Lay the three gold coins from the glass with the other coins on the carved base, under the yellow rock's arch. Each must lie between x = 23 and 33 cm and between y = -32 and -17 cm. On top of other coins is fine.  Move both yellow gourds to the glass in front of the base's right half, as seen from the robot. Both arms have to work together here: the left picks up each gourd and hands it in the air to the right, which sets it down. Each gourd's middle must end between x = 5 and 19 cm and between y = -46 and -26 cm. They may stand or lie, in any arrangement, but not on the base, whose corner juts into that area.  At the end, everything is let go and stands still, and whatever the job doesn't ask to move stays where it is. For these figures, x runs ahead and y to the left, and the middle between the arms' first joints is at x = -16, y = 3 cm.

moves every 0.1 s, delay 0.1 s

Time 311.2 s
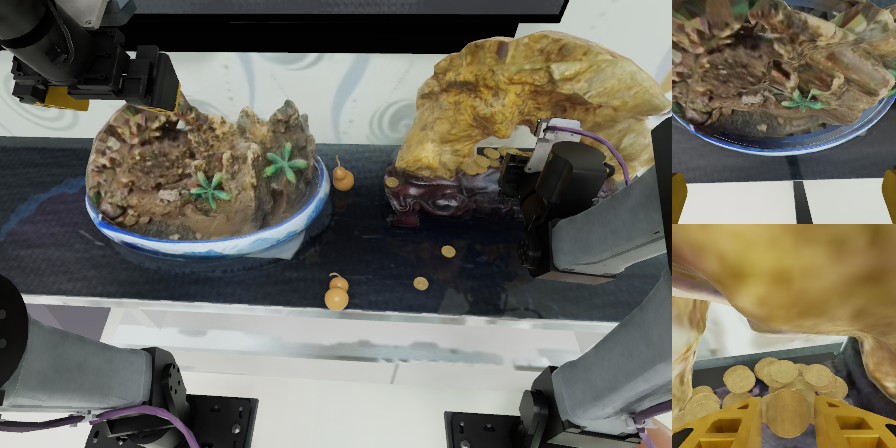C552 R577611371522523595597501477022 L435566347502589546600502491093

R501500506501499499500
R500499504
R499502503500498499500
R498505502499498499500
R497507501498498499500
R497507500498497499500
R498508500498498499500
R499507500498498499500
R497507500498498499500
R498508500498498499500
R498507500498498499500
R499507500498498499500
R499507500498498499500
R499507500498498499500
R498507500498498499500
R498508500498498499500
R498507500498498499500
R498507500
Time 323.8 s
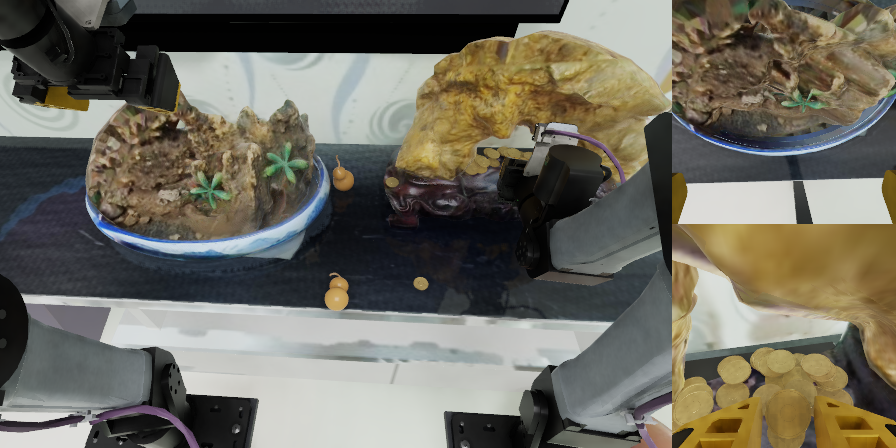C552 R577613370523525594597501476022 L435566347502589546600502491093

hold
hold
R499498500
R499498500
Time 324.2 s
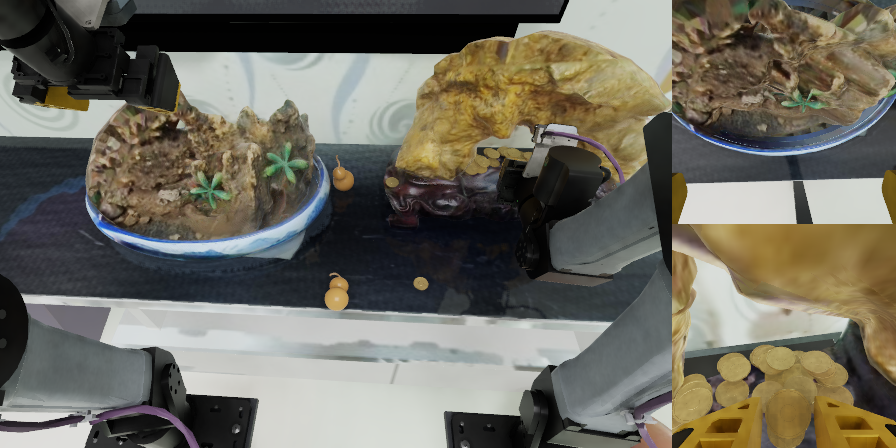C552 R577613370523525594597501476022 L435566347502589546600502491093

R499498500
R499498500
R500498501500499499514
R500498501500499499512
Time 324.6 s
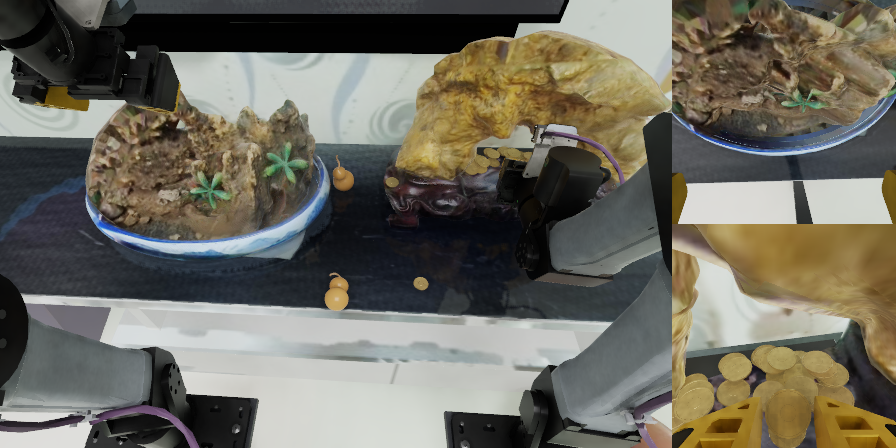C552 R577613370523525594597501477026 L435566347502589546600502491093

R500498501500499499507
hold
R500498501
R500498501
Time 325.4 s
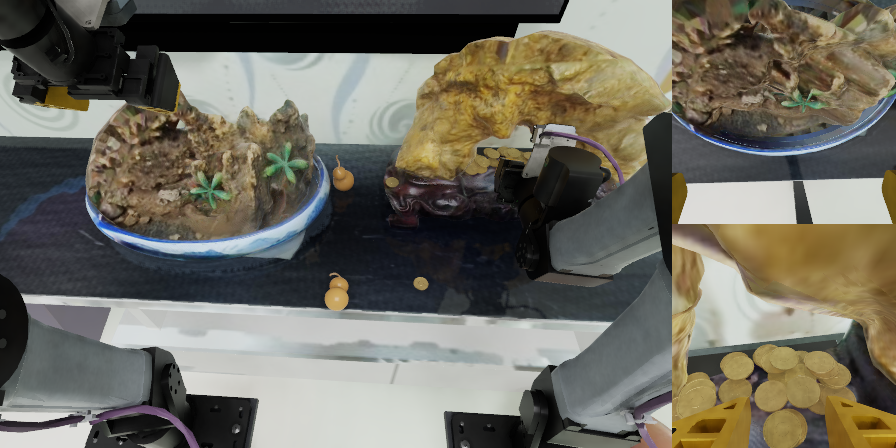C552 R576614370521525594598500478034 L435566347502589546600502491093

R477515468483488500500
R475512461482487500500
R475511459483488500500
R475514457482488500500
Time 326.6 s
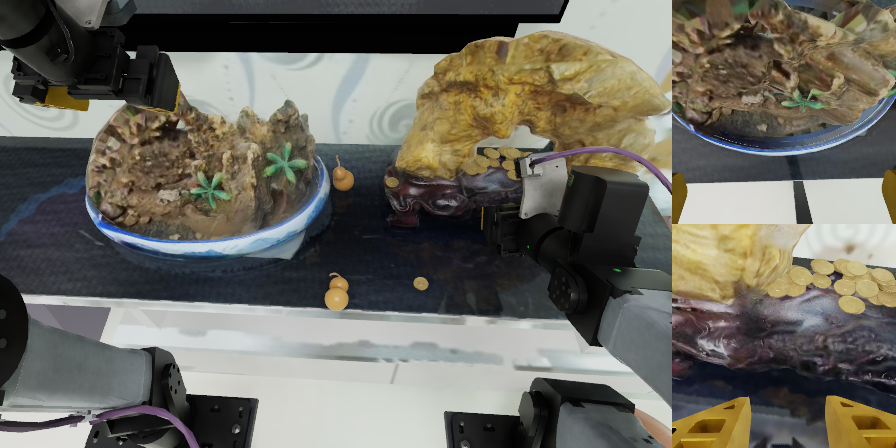C552 R559612340496553585600495508034 L435566347502589546600502491093

R473515474486494498500
R471522481487494499500
R472527487488494499500
R483521492491498500500
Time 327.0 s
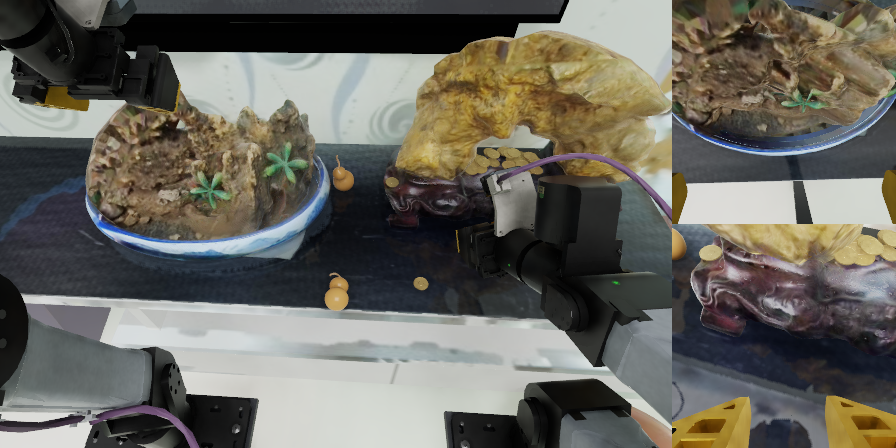C552 R546615335484560578597495524034 L435566347502589546600502491093

R483525491490498500500
R480523491491497500500
R475523491492494500500
R479518493494496500500
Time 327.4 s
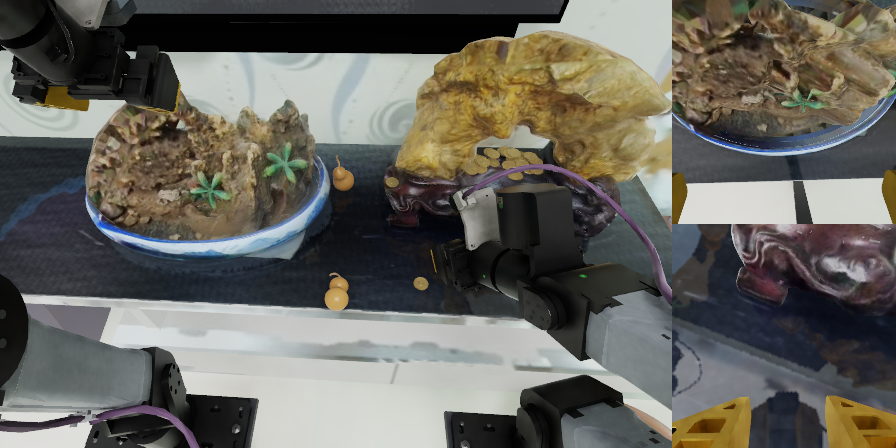C552 R538624331478570568594498534034 L435566347502589546600502491093

R486515495495498500500
R489511496496499500500
R492510496496500499500
R493509496497500499500
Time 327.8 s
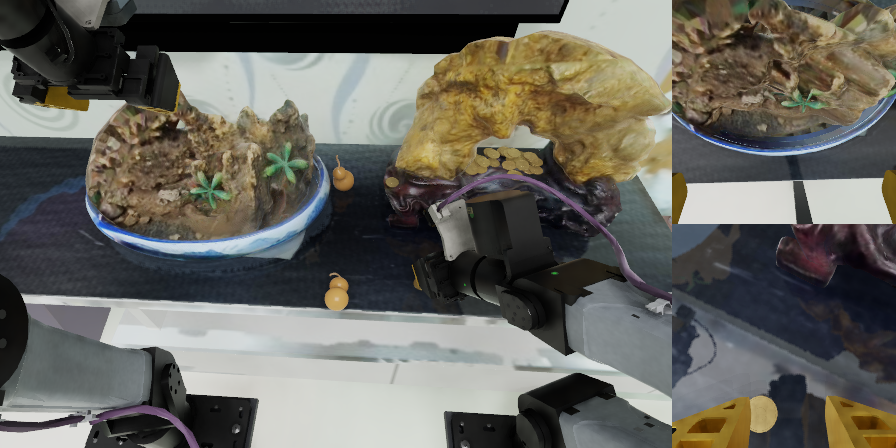C552 R533629330474574562592499540034 L435566347502589546600502491093

R495508497497501499500
R496507498498501499500
R498506498
R498506497498502499500
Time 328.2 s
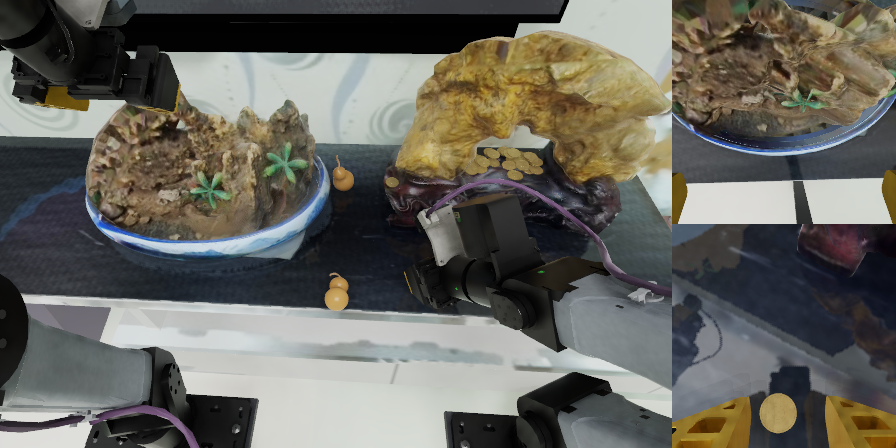C552 R530631329472576559590500543034 L435566347502589546600502491093

R499507496497502498500
R500507496497502498500
R501505497498502498500
R503502499499503499500
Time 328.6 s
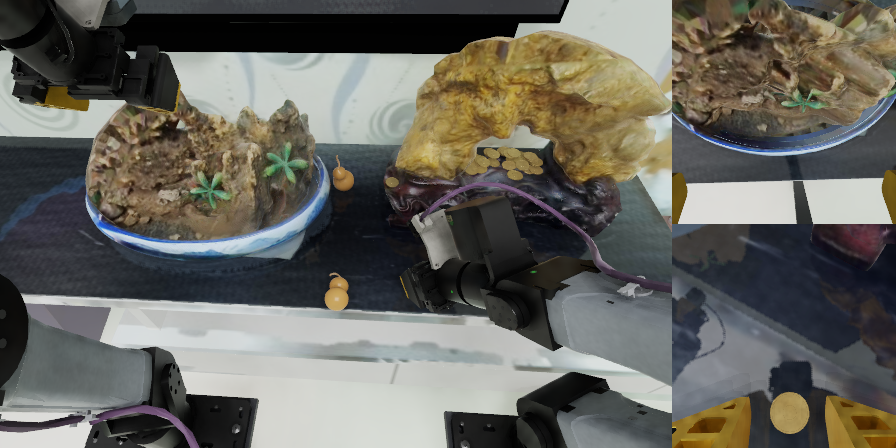C552 R529632328472577557590500544034 L435566347502589546600502491093

R503501499499503499500
R503501499500503499500
R503501499500503499500
R503501499499503499500
R503502499499503499500
R503501499499503499500
R503501499500503499500
R503501499499503499500
R503501499499503499500
R503501499499503499500
R503501499499503499500
R503505499499503499500
R503508498500503499500
R502511498
R502511498
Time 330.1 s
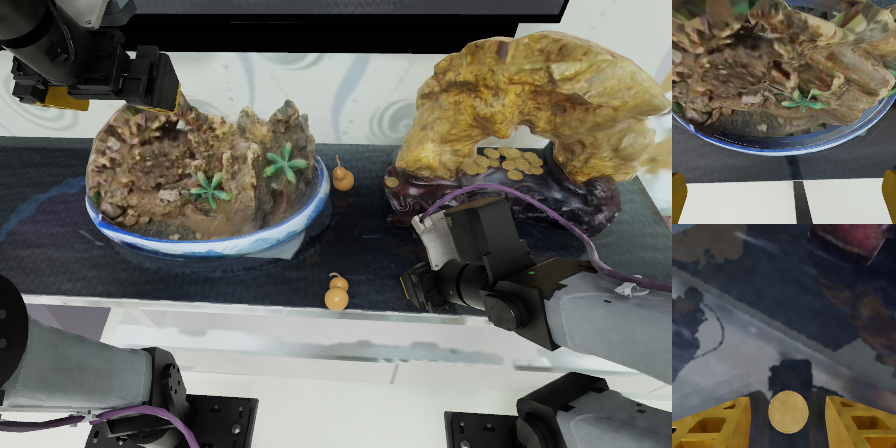C552 R530634327473578557590500543034 L435566347502589546600502491093

R501510500
R500508501
R500505501
R500502502
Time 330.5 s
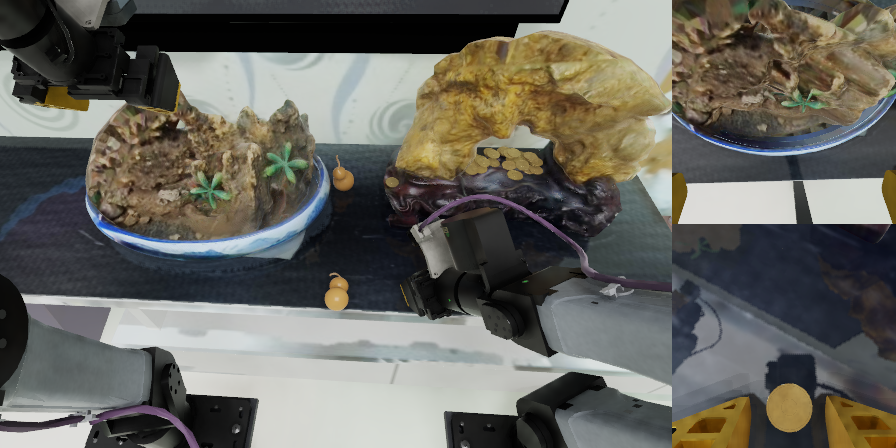C552 R530637327473578557590500543034 L435566347502589546600502491093

R501502500
R501502500
R502502499
R502502499
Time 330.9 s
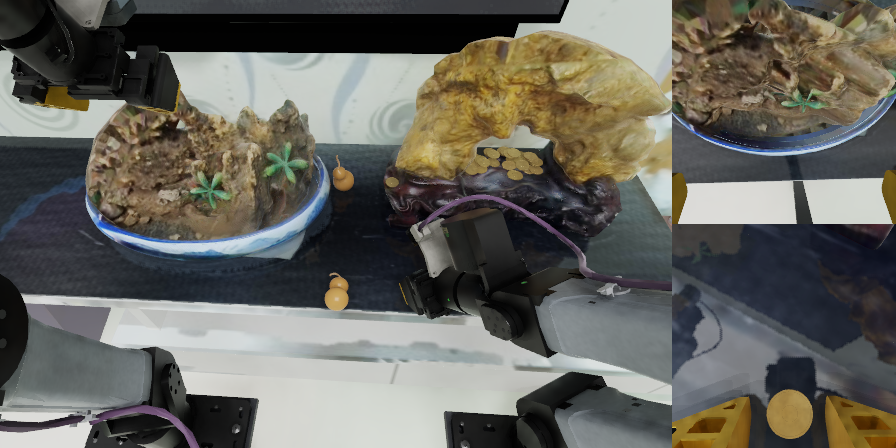C552 R530637327473577558591500543034 L435566347502589546600502491093

R502502499
R502502499
R502502499
R501502499
R501502499
R501502498
R501502498
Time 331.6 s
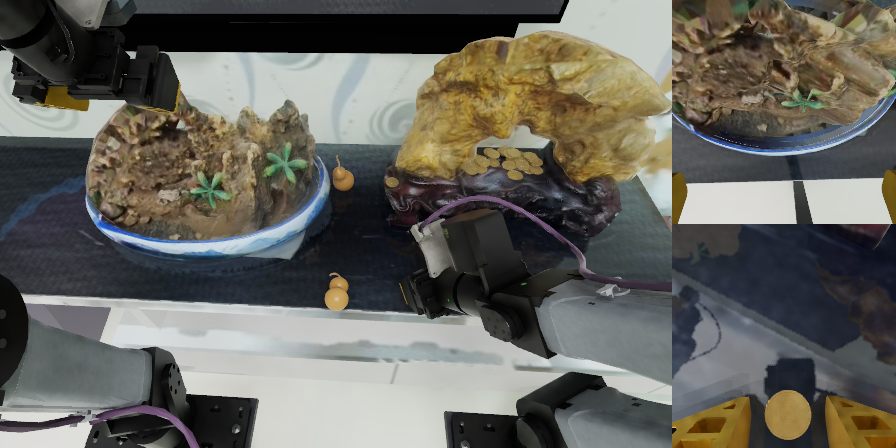C552 R530637328474577558591500542034 L435566347502589546600502491093

R501502498499500499494 L508489508506501501494
R500502499499500499494 L515478516512502503494
R500502499499500500488 L517473519515501503488
R500502499499500500488 L523472522517504504488
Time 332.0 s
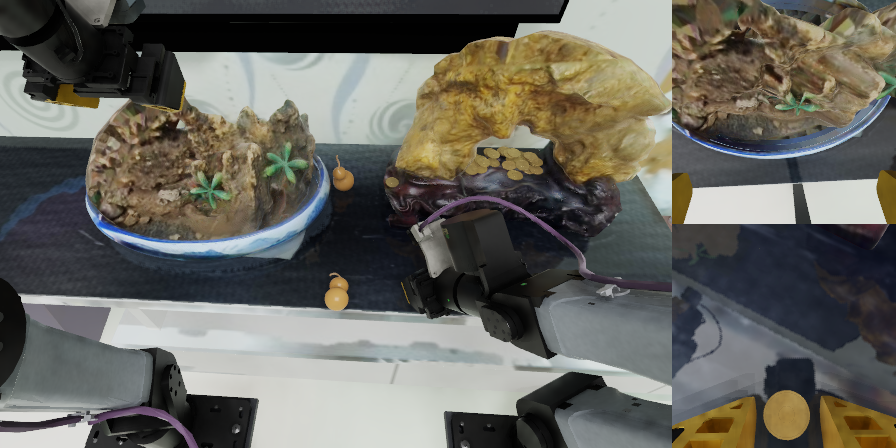C552 R530637328474577559591499541024 L440564349504587549599503487084

R500502498498500500488 L528474523515507504488
R500502498498500500488 L534475523515510503488
R500502498498500500494 L523478519512507502488
R500502498499500500494 L524485522509508503489
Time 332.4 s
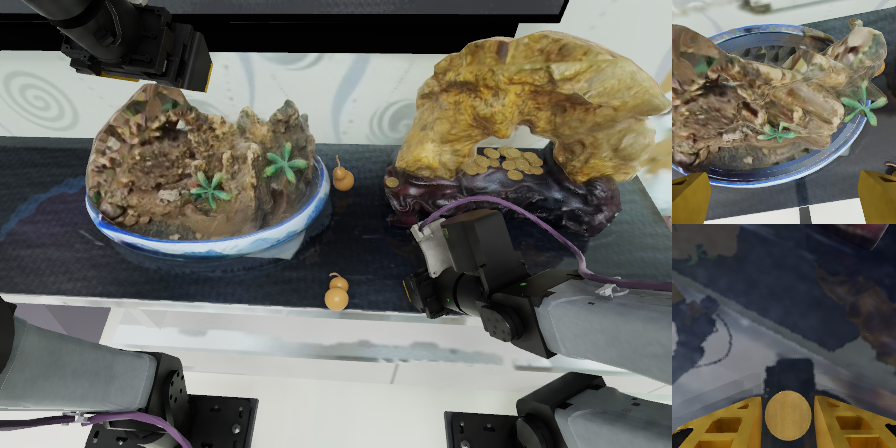C552 R530637328474577559591499541022 L451559353508582557597507476065

R500502498499500500494 L529491525507511505493
R500502498499500500504 L533493525506513505500
R510494499500503498500 L534498525504515505500
R521485500502506495500 L534499524503516506500
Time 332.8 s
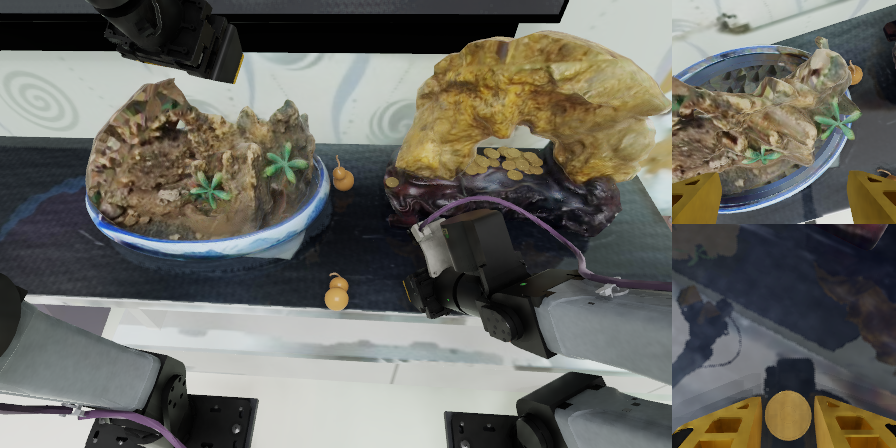C552 R530637328474577559591499541022 L460560357513582555593510464058

R525481501503507494500 L532500522503516506500
R527472506506508496500 L531503519501515505500
R525466510508508497500 L529505515499515504500
R524458514511508499500 L530506514497515503500
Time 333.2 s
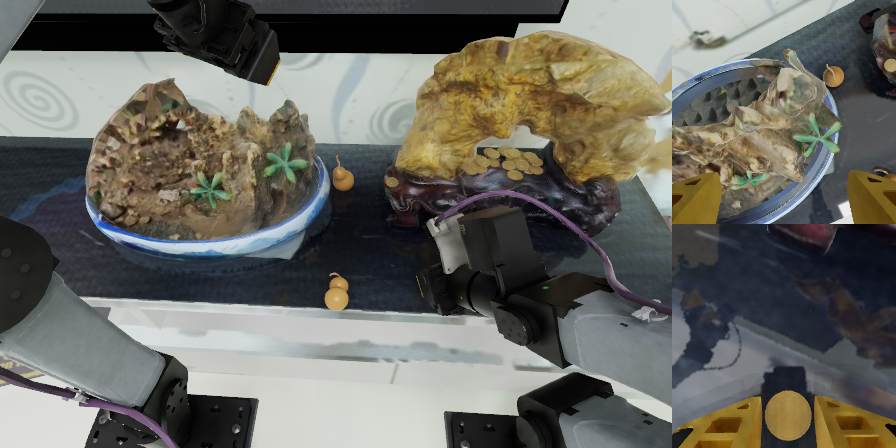C552 R537631328481574564595496532022 L470563363517584551586513450058

R517464513510505499500 L523506509497512502500
R515463512511505499500 L524509507495513503500
R516461513512504500500 L526512507494516504500
R518452516515505501500 L532513510494518505500
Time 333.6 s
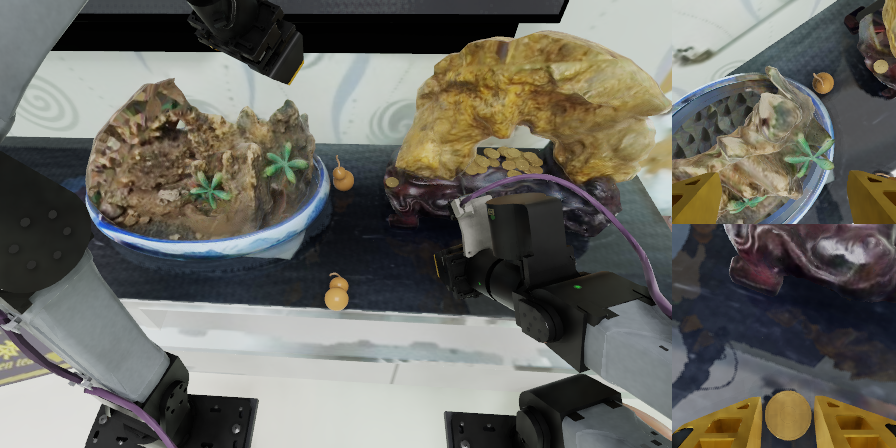C552 R542622331485567573597495524022 L477565367520586547579514440058

R519447521518506502500 L533520510492519506500
R515447522519504502500 L532523510491520506500
R513450522518503502500 L528522509492519506500
R517451528520504502500 L527526508491520507500
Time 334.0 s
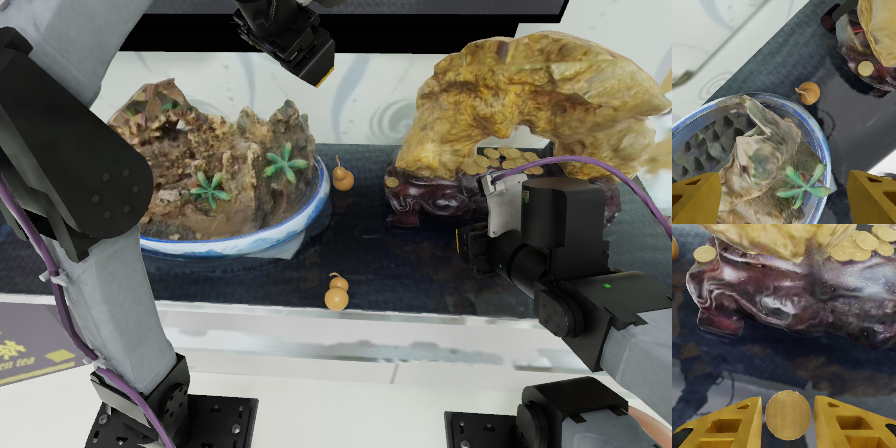C552 R550613336493557582599494512022 L488571373522590539567515427058

R521450533522506502500 L527531507491521507500
R519455532521505502500 L524530505491520506500
R517464530519505501500 L521534506492519506500
R517470528517505502500 L520535509493519505500
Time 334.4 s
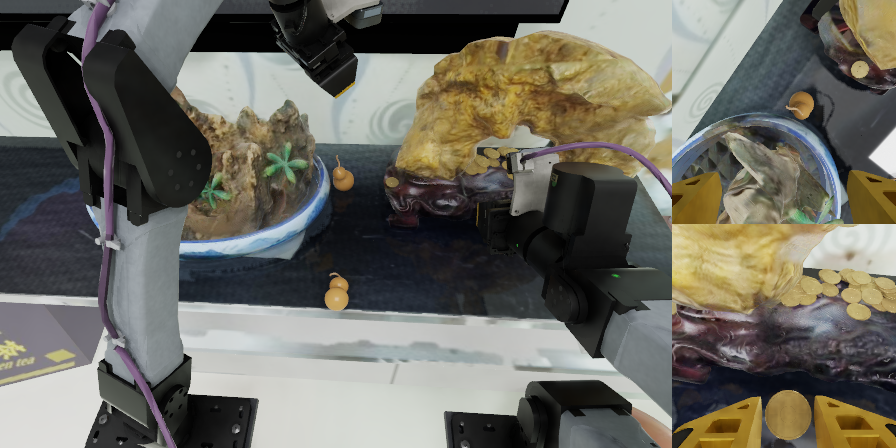C552 R558607343501547588600495502022 L495579379522593530553514416058

R519476527516507502500 L520536511495519505500
R520478525515507501500 L517541509494517505500
R519479524515507501500 L512546504492515505500
R521480523515508500500 L509548503492514505500
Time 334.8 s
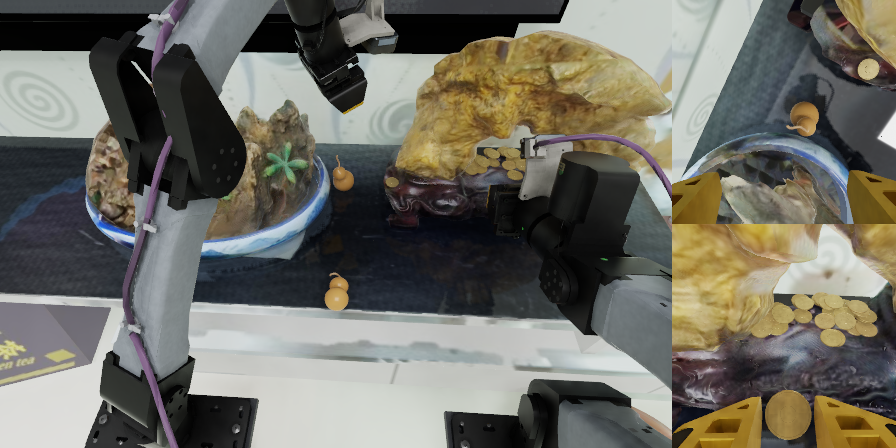C552 R563606350507540591600496494022 L499590383521595523539513409058

R518481518513507499500 L508540503493511503500
R518477520514508499500 L505545503493512504500
R520472523516508499500 L502549502492513505500
R523471527517509500500 L499554501491514506500
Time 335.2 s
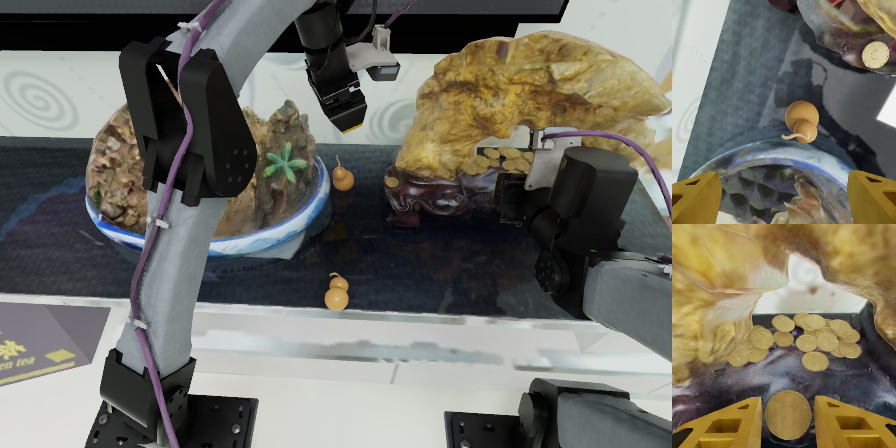C552 R568606355513534593599497487022 L500601384518597515530509405058

R525469528517509500500 L500557506493512506500
R525465529519509500500 L502558510494510505500
R525463530520509499500 L502556513496508505500
R520464524518507499500 L501544512498506504500
